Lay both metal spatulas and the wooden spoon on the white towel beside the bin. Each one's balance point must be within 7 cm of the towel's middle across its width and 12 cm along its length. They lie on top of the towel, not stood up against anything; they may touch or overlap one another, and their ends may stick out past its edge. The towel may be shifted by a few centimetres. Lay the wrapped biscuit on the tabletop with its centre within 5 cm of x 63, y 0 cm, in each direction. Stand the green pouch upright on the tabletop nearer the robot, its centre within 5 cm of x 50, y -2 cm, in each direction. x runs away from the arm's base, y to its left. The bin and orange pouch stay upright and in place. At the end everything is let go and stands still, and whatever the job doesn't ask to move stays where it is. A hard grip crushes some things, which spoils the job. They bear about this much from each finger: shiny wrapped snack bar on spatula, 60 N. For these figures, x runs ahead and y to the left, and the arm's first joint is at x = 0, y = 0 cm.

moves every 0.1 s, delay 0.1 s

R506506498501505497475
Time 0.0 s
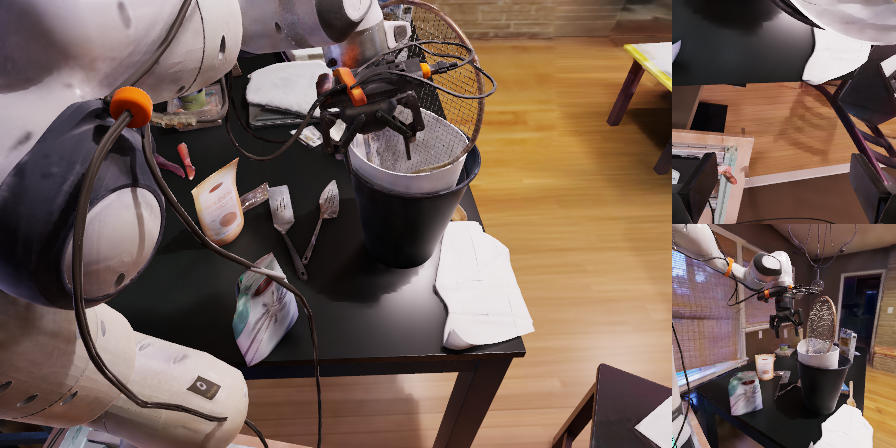C545 R518628406523596483597478509089e447552311

R513513495502510494475
R524524492505518489478
R534532488506524485488
R543540485509530482500
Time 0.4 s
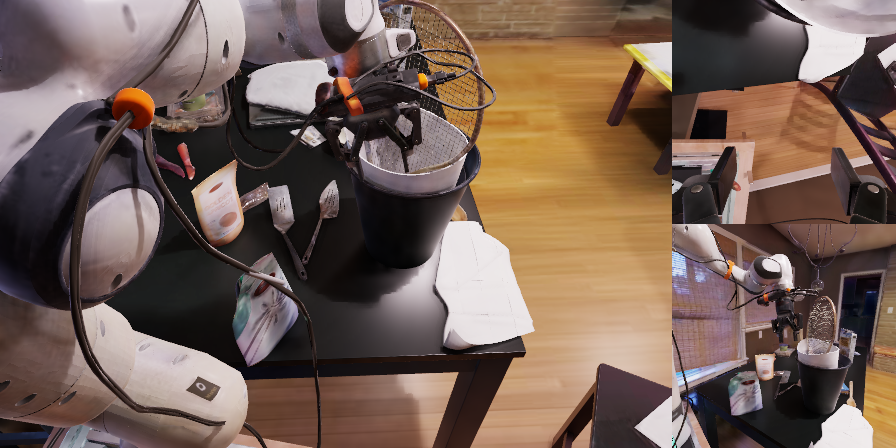C545 R521631405526595483596473498066e447552312

R547545483511534481500
R549548484514536480500
R550549484515537480500
R550549486518537481500
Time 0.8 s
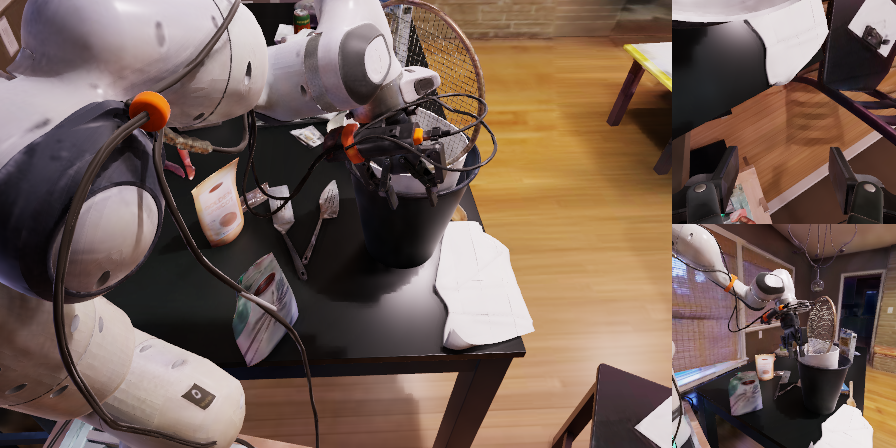C545 R535645401537591483584459464065e448552315

R550549487519536483500
R551550490521536485500
R552550491523536487500
R553551494524536489500
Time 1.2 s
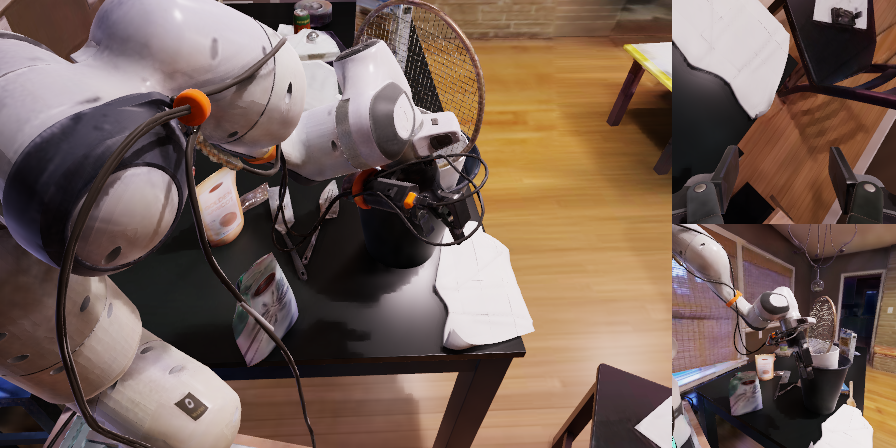C545 R551661396546587485553459425065e454552323

R554551496526535492500
R554551501527534496500
R556549505527534500500
R557546510527533505500
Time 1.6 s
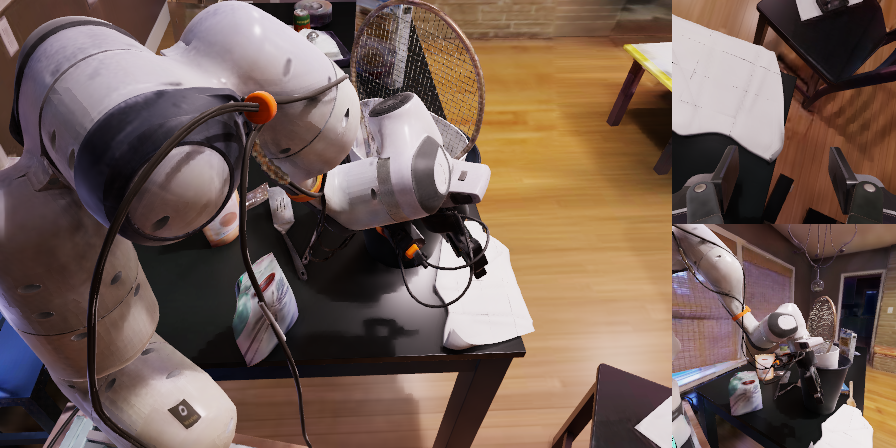C545 R564676395546588493521481404065e464555333

R556545516528532510500
R552542522528530514500
R549539526528527516500
R543535530528525519500
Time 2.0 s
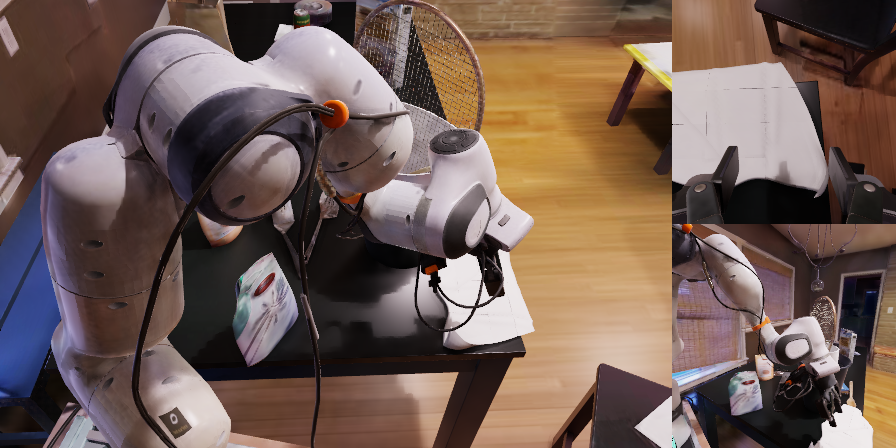C545 R576687398536593504492508401065e475561341

R539531533528524520500
R535525536527522523500
R530522539527521526500
R526517544527519528500
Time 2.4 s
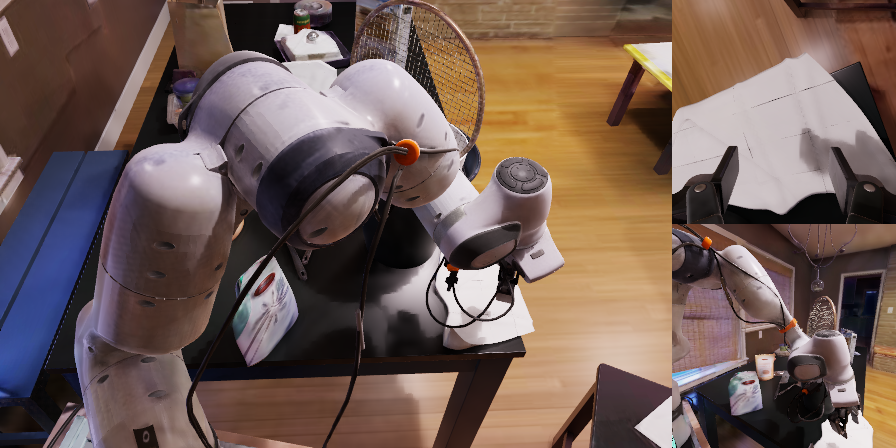C545 R586697406517595525459531414065e491571343

R523513547527518530500
R520510550527517531500
R518507552527516532500
R515505555527515534500
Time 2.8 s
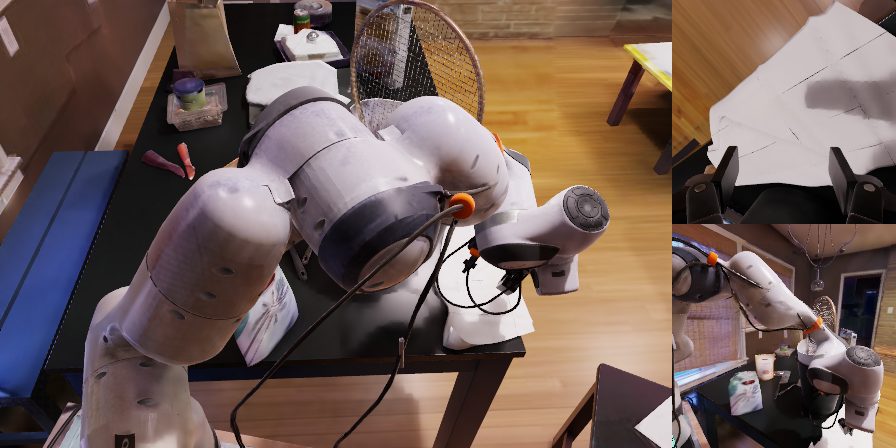C545 R590701418497588547434534432065e504581340

R513503557526515536500
R511504562525514538500
R511505567524514538500
R507510575522512537500
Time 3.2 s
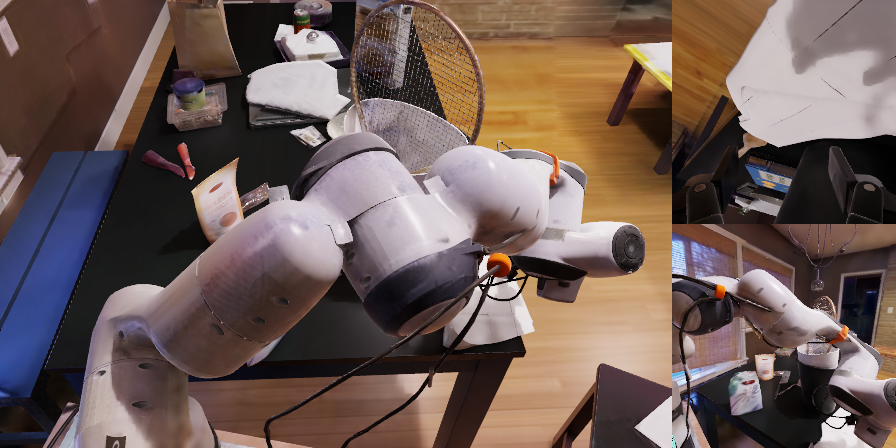C545 R590703431478573565418523447065e513594340

R503514581521511536500
R500517578516508530500
R498519573512506523500
R497517561508504515500
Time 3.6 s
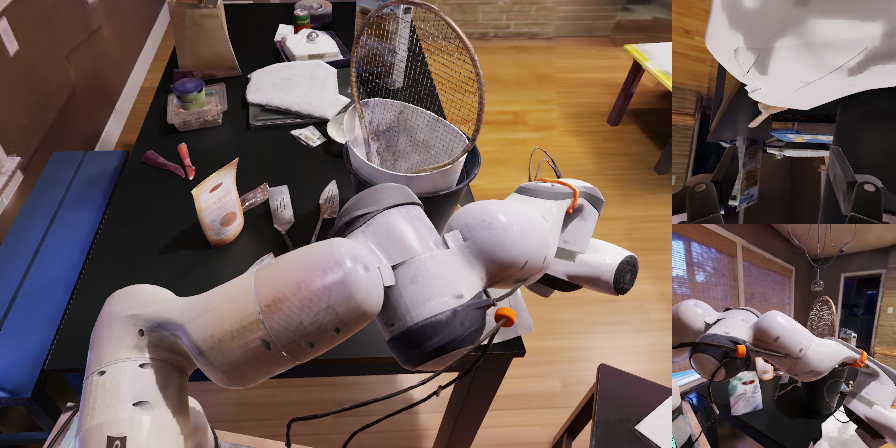C545 R587708454464549579409501458065e521617345

R497512551506503510500
R500505537504502507500
R502500526504502505500
R504496515503501504500
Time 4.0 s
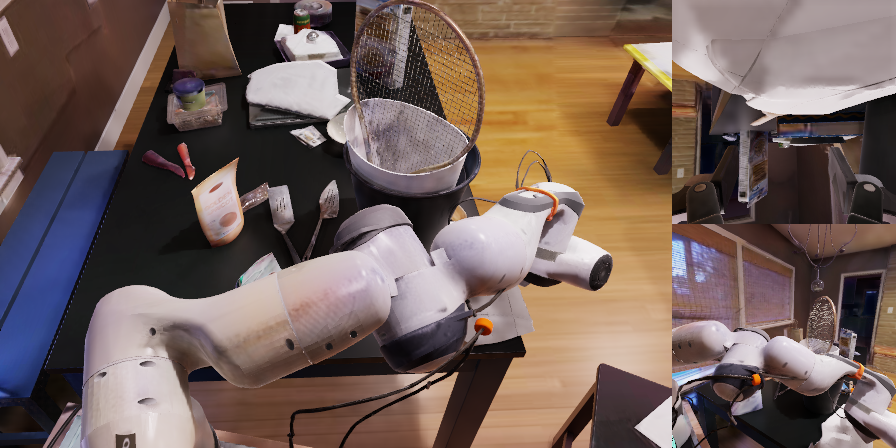C545 R585714466462544581409497459065e520631351

R504495508502501504500
R504494504502501503500
R503494503502501503500
R501494503501500503500
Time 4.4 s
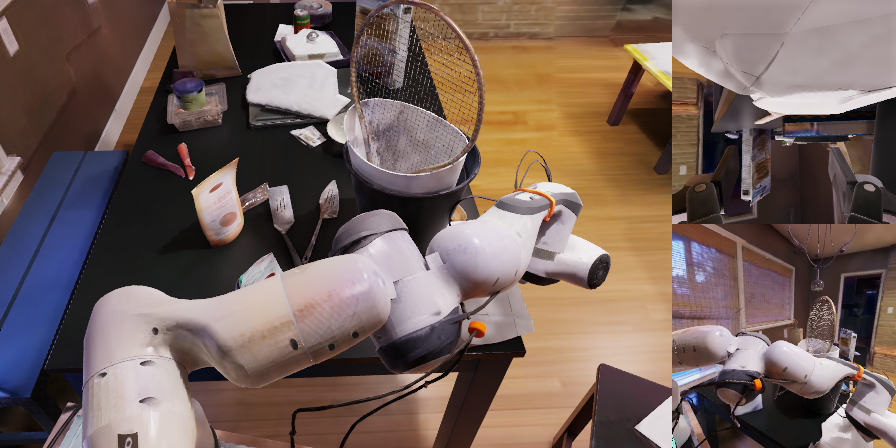C545 R586714467463544582408497460065e519634353

R500494504501500503500
R501496503
R500498503
R500500502
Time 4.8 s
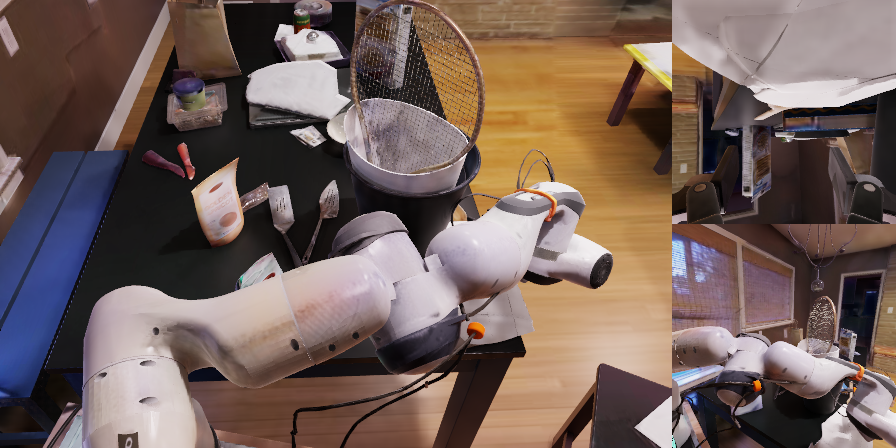C545 R586712468462542582409495460065e519635353

hold
hold
hold
hold
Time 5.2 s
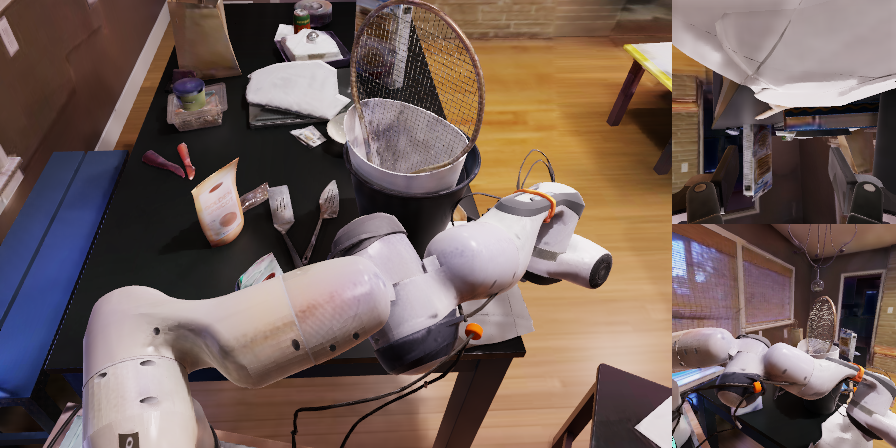C545 R586712468462542582408495460065e519636354

hold
R492505510
R483511522
R483512523
R482519528
R484525530
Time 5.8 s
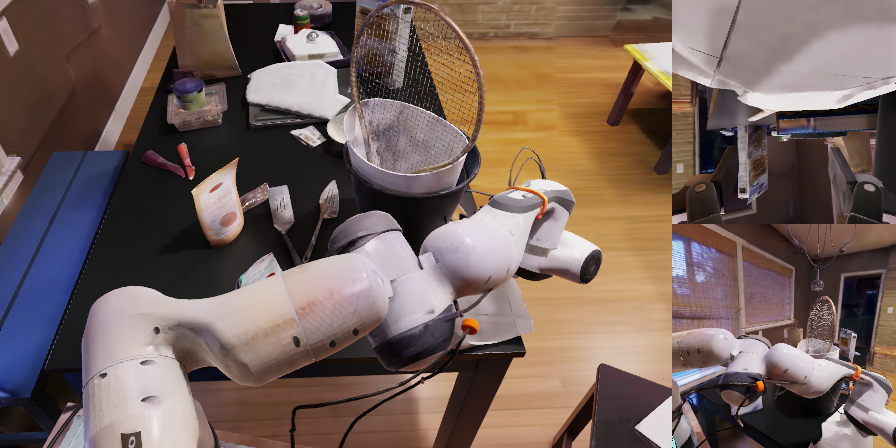C545 R580715474460541582409494458065e517638357

R490522524500501499500
R495522518
R501521512
R504518506
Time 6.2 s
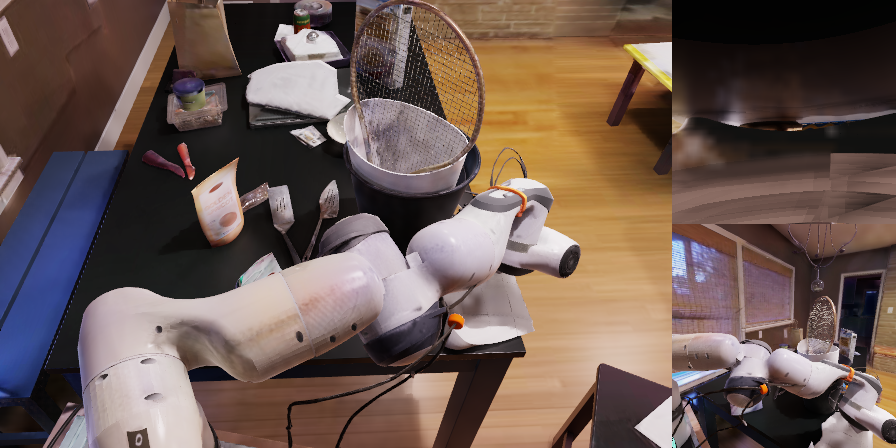C545 R576720480459541581410494458065e515643360

R505515503
R505509501500501499460
R504505500500501499460
R503505499499500499460
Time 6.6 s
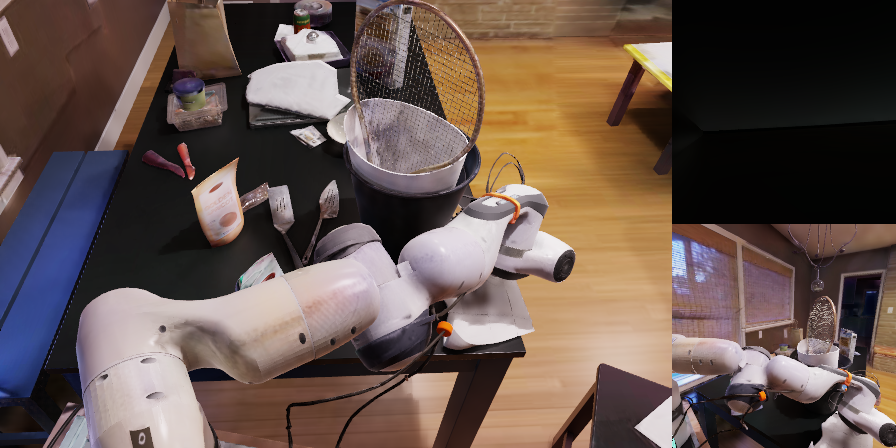C545 R577723481461540582409495459052e513649362

R501505499499500499460
R500505499499500499460
R500505499499500499460
R500505499499500499460
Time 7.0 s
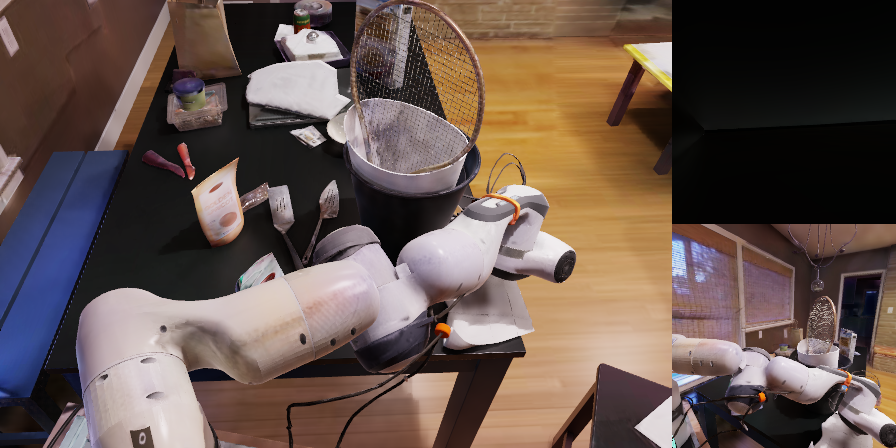C545 R577723481461540583409495459047e512650362

R500505499
R500505499
R500505499
R500505499
R500497498
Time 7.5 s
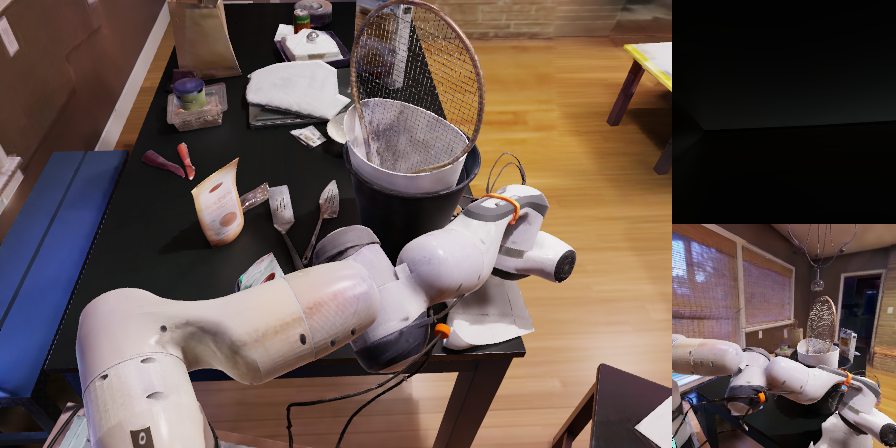C545 R577723481461540583409495459047e512650362

R501488498
R505473495
R509458490
R508459490
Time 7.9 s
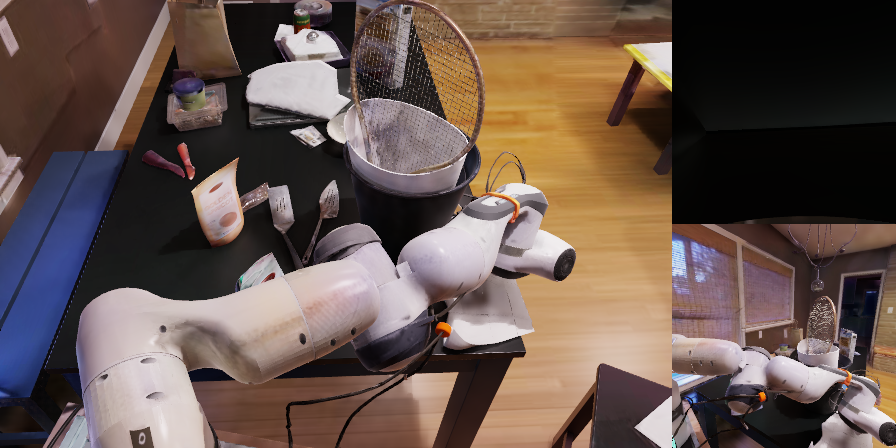C545 R578721481462541583408496460046e513648362

R505465491
R500477493
R496485495
R495488496
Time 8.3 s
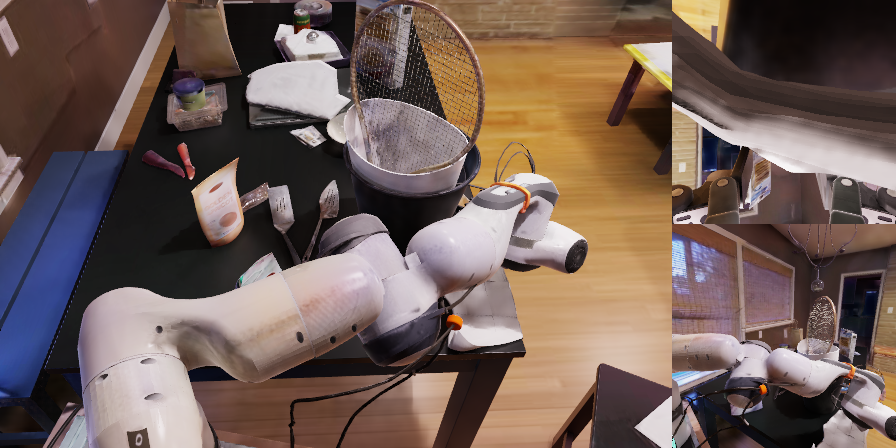C545 R580716480462542583409496460046e515642360

R497488496
R498488497
R496492498
R494497499
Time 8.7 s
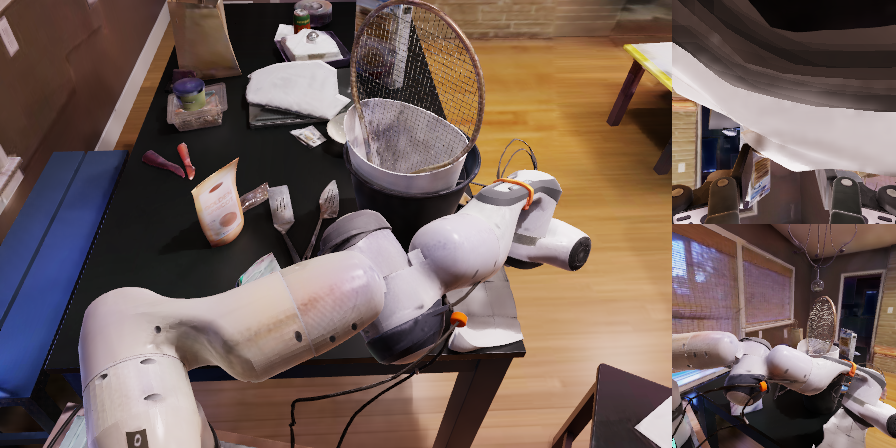C545 R581713479462542582409496460046e516640360

R493502500
R496503501
R499503502
R502501502
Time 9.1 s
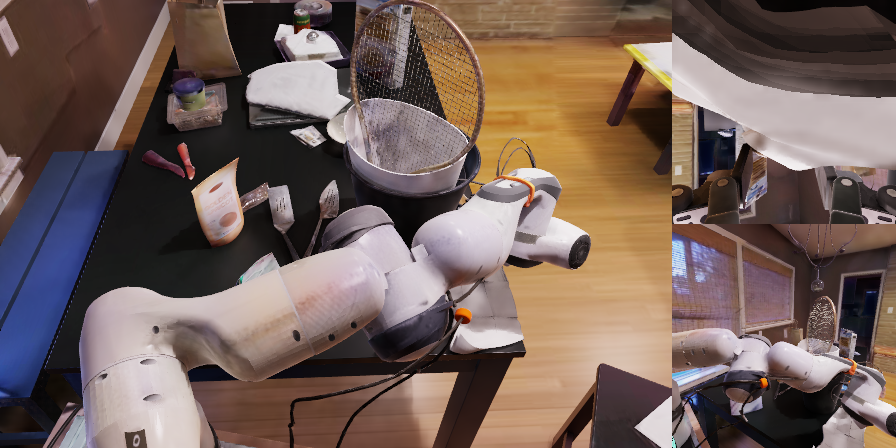C545 R579713479460542582409494459046e516637359

R503500502
R503500501
R503501501
R502501501
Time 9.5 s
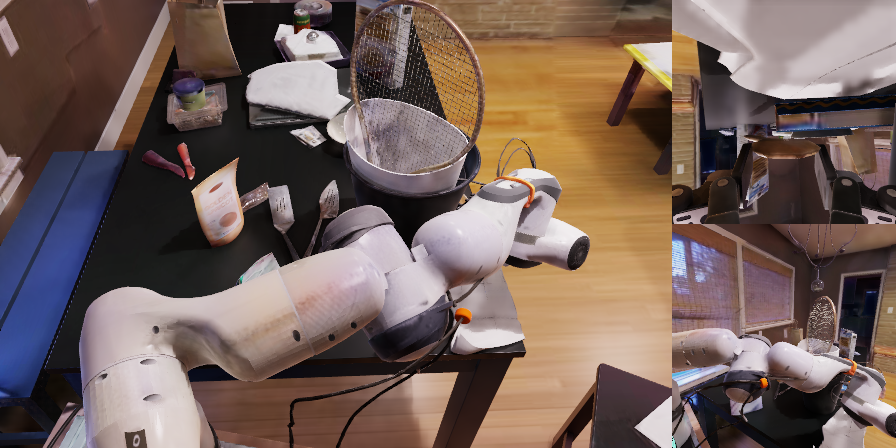C545 R579712479461541582409494459046e516637359

R502501501
R502501501
R502501501
hold
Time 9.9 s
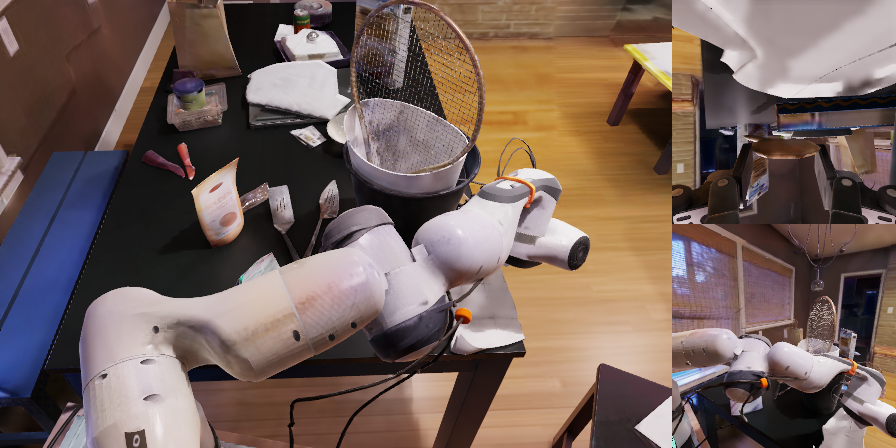C545 R579712479461541582409495459046e516637359

R500502501
R499502501
R499501501
R499500502
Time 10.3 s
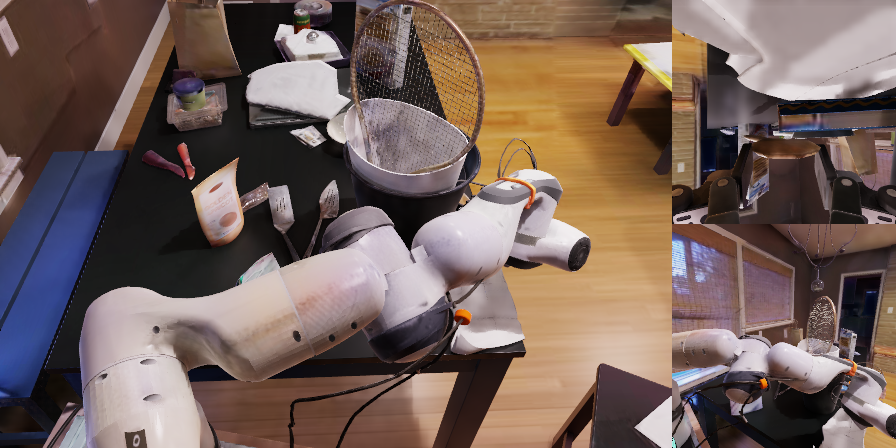C545 R580713479461541582409495459046e516638359

hold
hold
hold
hold
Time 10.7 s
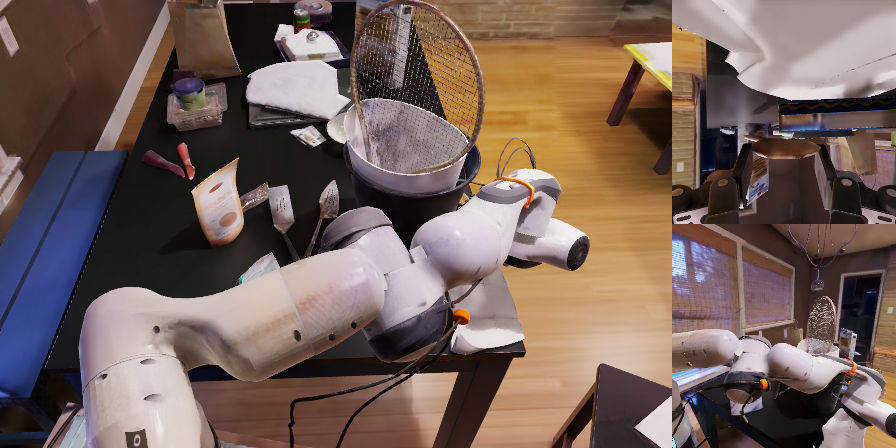C545 R579713480461541582409496459046e516638359

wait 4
R499496489
R499493478
R499488460500501501490
R499482444500502501490
R497478428500503501490
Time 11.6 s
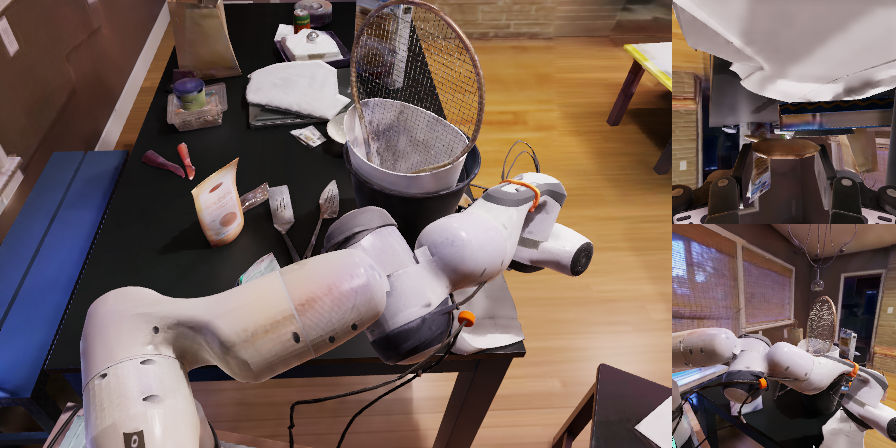C545 R582712473462540584408495461046e518633354

R493476417499503501490
R487478412498503500490
R481481410498503500490
R477486411497503499490
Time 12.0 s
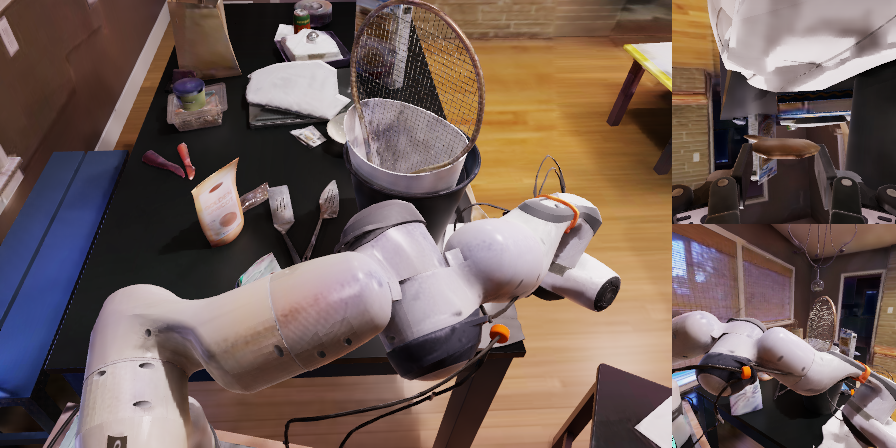C545 R586706451466538586406494465046e522618341

R475491411497503499490
R474498412497503499490
R474504413497503499490
R473509421497502499490
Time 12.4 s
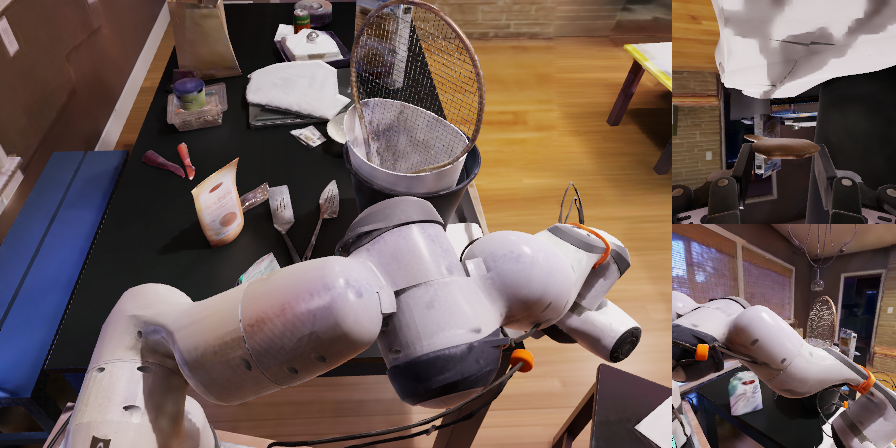C545 R586706429470539587405494470046e522607329

R474512429498502498490
R475515444
R476518455499500499490
R478517468
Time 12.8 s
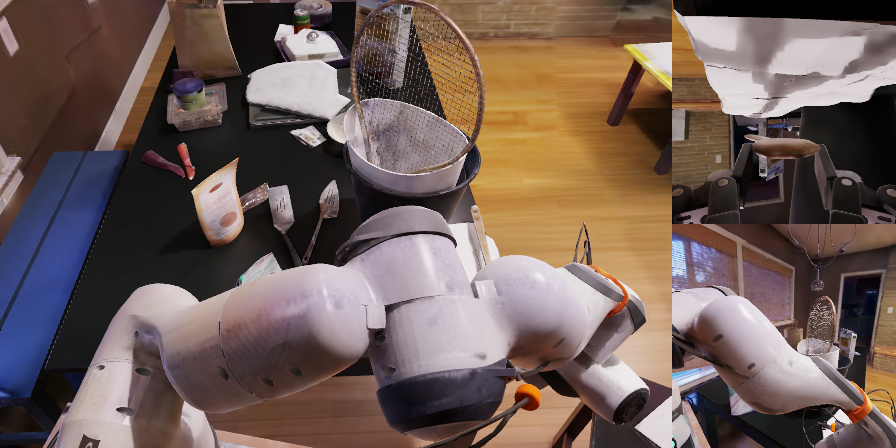C545 R584712408474540588404495474046e520601320

R480515476
R483513487
R485512494
R487510498
